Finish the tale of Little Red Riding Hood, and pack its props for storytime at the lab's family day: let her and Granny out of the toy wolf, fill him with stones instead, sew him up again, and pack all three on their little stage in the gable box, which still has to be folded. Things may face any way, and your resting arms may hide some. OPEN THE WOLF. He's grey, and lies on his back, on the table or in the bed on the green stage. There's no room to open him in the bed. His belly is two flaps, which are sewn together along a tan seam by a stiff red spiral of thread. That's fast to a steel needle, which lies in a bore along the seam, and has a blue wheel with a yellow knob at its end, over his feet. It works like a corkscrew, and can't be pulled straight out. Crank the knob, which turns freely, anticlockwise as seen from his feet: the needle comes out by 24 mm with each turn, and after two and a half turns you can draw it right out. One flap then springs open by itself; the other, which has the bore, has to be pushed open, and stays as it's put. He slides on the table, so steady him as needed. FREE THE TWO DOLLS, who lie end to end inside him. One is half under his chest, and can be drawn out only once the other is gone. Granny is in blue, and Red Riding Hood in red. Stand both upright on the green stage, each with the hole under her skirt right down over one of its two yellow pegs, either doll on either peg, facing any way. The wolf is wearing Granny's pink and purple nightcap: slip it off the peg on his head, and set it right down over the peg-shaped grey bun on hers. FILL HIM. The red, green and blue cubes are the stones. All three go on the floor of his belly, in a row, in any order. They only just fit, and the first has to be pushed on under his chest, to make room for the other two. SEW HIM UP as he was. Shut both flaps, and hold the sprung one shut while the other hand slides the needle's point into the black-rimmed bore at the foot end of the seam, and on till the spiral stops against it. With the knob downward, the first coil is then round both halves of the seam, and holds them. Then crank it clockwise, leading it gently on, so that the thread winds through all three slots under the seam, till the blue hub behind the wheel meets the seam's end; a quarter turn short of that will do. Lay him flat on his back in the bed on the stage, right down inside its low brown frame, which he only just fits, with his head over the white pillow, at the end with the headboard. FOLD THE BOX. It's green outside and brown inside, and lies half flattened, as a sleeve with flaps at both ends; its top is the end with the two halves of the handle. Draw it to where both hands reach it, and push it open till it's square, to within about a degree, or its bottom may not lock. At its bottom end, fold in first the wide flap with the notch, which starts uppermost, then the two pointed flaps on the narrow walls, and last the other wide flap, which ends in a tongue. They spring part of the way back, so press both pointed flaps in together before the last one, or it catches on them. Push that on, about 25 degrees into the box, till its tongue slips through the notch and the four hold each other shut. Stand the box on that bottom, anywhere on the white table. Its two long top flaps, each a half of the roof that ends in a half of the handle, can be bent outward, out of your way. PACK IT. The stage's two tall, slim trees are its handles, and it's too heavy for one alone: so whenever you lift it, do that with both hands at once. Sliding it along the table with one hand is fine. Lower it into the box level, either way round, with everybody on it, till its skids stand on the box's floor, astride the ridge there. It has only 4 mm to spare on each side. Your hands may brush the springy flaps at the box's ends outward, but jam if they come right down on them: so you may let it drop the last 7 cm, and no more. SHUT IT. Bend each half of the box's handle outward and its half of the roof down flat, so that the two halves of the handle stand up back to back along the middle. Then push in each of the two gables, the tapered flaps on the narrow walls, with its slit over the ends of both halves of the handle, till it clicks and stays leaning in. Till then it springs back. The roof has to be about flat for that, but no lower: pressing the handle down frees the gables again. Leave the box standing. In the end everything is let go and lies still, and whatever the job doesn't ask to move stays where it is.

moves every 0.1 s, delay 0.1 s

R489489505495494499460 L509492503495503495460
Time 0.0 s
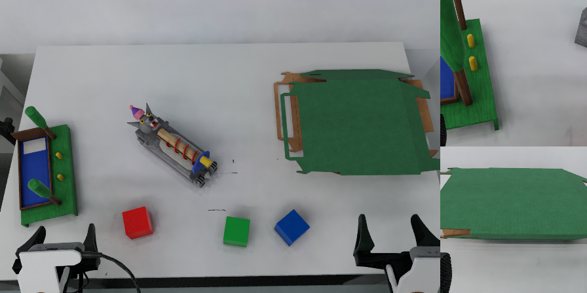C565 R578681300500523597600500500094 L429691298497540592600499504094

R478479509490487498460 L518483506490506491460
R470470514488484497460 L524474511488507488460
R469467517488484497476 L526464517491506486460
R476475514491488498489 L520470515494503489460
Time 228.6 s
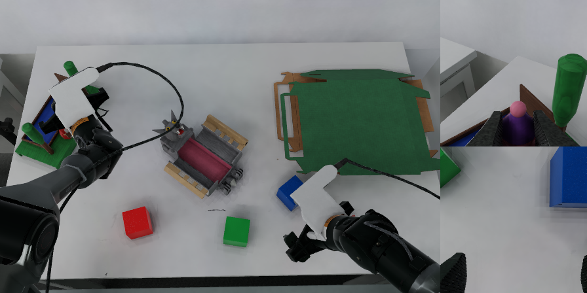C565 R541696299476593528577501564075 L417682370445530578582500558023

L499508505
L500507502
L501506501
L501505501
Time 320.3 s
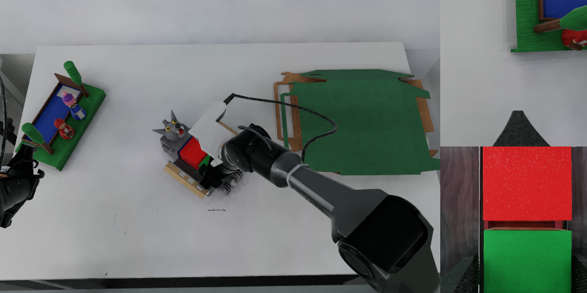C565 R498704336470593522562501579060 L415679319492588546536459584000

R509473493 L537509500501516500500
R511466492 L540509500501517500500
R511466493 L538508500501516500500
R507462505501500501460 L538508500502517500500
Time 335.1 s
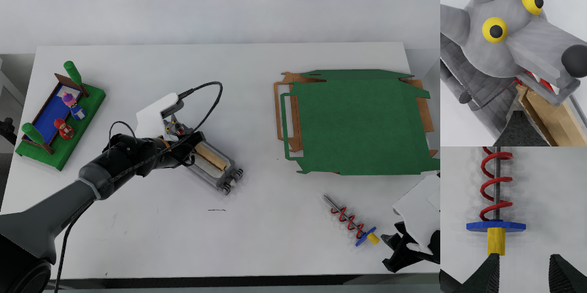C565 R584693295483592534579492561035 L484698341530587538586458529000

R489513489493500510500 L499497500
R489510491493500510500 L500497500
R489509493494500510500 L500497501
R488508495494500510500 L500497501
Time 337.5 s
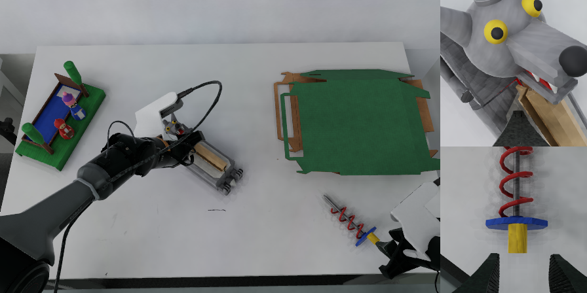C565 R581696292478592532579498561035 L483697341530587538586458529000

R499502499
R499502499
R499502499 L500502500
R499502499 L500504501
L501505501
L501507501
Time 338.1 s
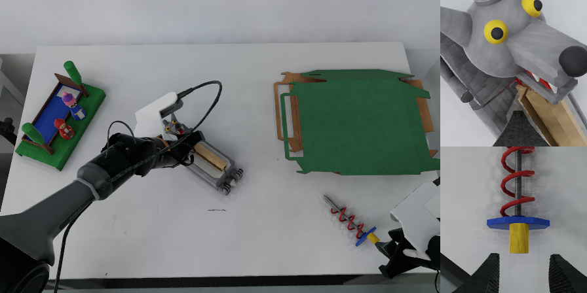C565 R581696292477592530579500561035 L483697341530587539586458529000

L499512497498500501500
L497517493495501502500
L496521489493501503500
L495522487492501504500
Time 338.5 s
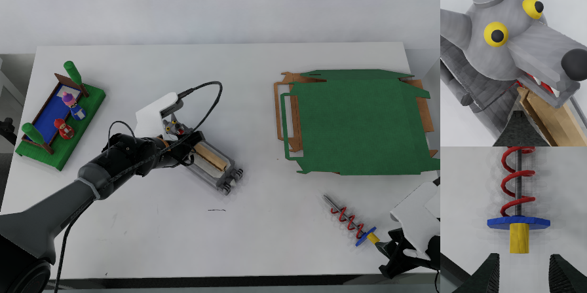C565 R581696292477592530579500561035 L483698341530587538586458529000

L495522486492501504500
L495524485491501504500
L494526483490501505500
L493528481489501505500
L492530480488501506500
L492532478487501506500
L492532478487501506500
L492531478488501506500
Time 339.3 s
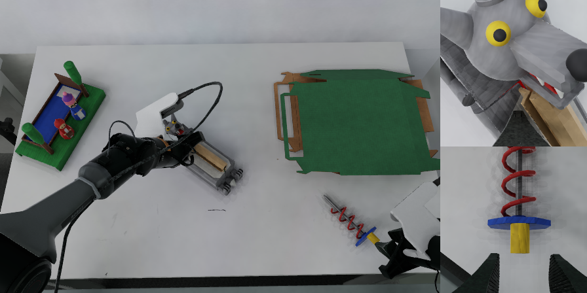C565 R581696292476592530579500561035 L483698341530588538586458529000

L492532478488501506500
L492532479488501506500
L492531479488501506500
L491531479488501506500
L491531479488501506500
L492531479488501506500
R497507501500500501500 L493531479488501506500
R495512503 L493531480488501506500
R496514504500499501500 L492531481488501506500
R498512506 L493531482488501506500
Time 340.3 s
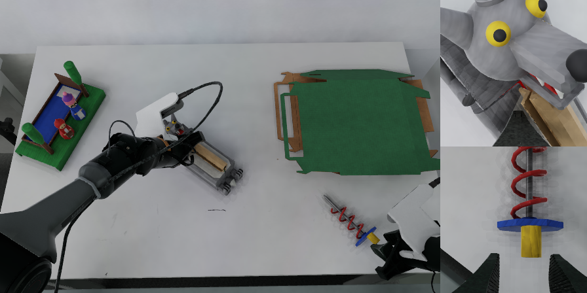C565 R579699292473592528579504561035 L483698341529588538586459529000

R499510506 L493531482488501506500
R500509506 L493531481488501506500
R500509506502499498500 L493530481489501506500
R500508506502499498500 L493530481489501506500
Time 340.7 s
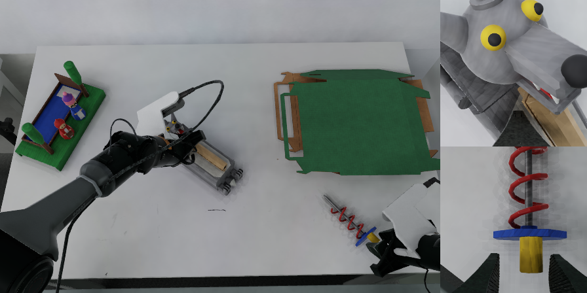C565 R579702293473592529580505560035 L484698341529588537586459529000

R500508505502499498500 L493530482489501506500
R500506505502498498500 L493530482489501506500
R501504504502498498500 L493530482489501505500
R502502503502498497500 L493530482489501505500
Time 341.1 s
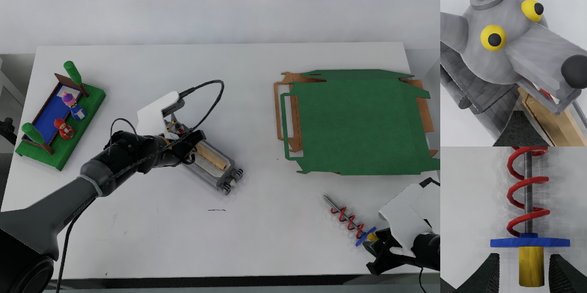C565 R578704294473592529580505560035 L484698341529588537586459529000

R502501502501498497500 L493530482489501505500
R502500501501498498500 L494530482489501506500
R502500501 L494530481489502506500
R503500501501499498500 L493530482489501505500
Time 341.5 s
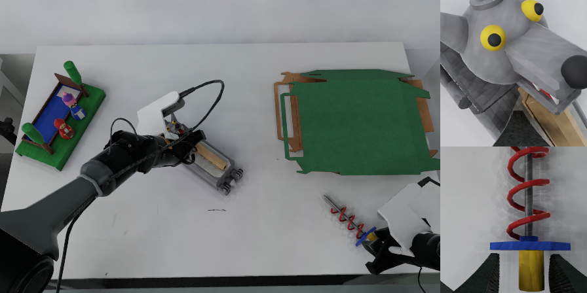C565 R578705294473592529580504560035 L484698341529588537586459529000

R503500501 L493530482489501505500
R503500501 L493530482489501506500
R503500501 L494530481489501506500
R503500501 L494530482489501505500
R502500501 L493530482490501505500
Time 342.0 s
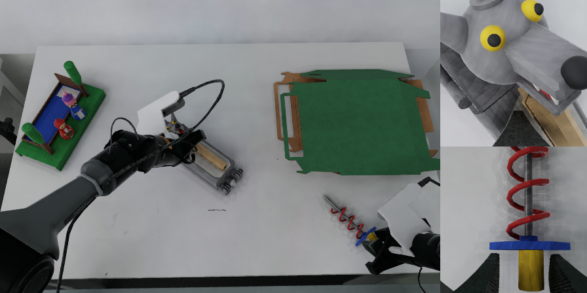C565 R578705294473592529580504560035 L484698341529588537586459530000

R502500501 L493530482490501505500
L493530482490501505500
R501500501501499498465 L493530482490501505500
R501500500501499498465 L493530482490501505500
R501500500501499499480 L493530482490501505500
R501500500500499499487 L493530482490501505500
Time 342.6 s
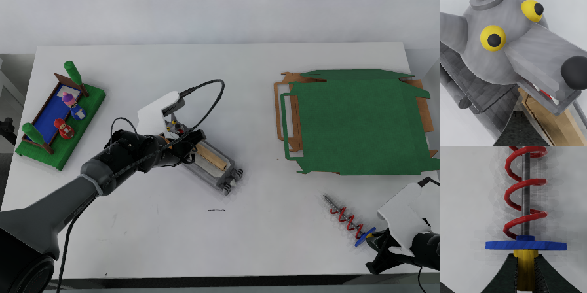C565 R578705294473592529580504560013 L484698341529588537586459530000

R501500500500499499487 L493530482490501505500
R501500500501499499487 L493530482490501505500
L493530482490501505500
L493530482490501505500
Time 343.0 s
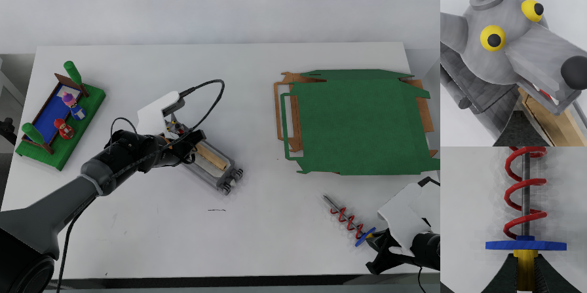C565 R578705294473592529579504561013 L484698341529588537586459530000

L494530482490501505500
L494530482490501505500
L493530482490501505500
L493530482490501505500
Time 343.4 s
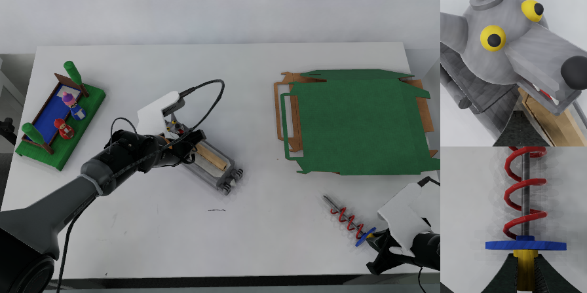C565 R578705295474592529579503561013 L484698341529588537586459530000

L493530482490501505500
L493530482490501505500
R500485501 L493530482490501505500
R501469503501501500490 L493530482490501505500
R487467507501499501490 L493530482490501505500
R473471510502496501490 L493530482490501505500
R471481510502496502490 L493530482490501505500
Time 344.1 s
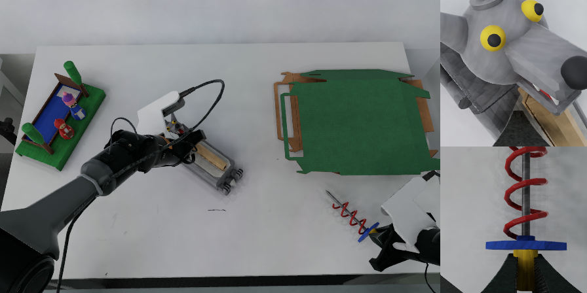C565 R577698296473591530578502562013 L484698341529588537586459530000

R469486511502496502490 L493530482490501505500
R466489514503496502490 L493530482490501505500
R461490516505495502490 L493530482490501505500
R471490517506497502490 L494530482490501505500
